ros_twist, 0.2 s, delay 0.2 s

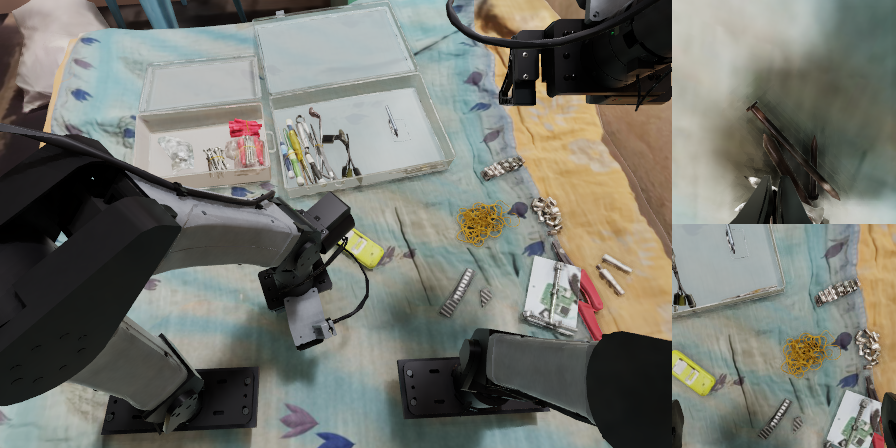R 271 -255 346, 47 -1 -88, -2 -100 0, 98. L 156 48 7, 0 0 -100, -33 94 0, 5. Camera -41 3 629, 48 -4 -88, -5 -100 2

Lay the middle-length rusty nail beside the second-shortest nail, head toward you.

right_twist: {linear: {x: 0.000, y: 0.000, z: 0.000}, angular: {x: 0.00, y: 0.00, z: 0.00}}
right_gripper: {position: 0.098}
left_twist: {linear: {x: 0.007, y: -0.007, z: 0.074}, angular: {x: -0.02, y: 0.00, z: 0.00}}
left_gripper: {position: 0.000}
